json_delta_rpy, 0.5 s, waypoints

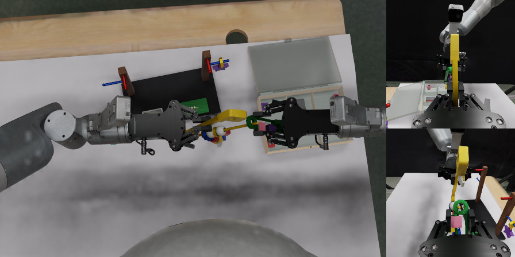R 316 -129 213, 8 99 -13, 100 -8 5, 26. L 321 -27 226, -6 -99 12, -100 7 5, 8. Camera 133 11 1190, 19 -2 -98, -8 -100 0

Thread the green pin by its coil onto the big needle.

{"right": {"position": {"x": -2.2, "y": 27.3, "z": -23.0}, "rotation": {"roll": 0.3, "pitch": 0.2, "yaw": 0.3}, "grip": 0.00}, "left": {"rotation": {"roll": 0.0, "pitch": 0.0, "yaw": -0.1}, "grip": 0.00}}
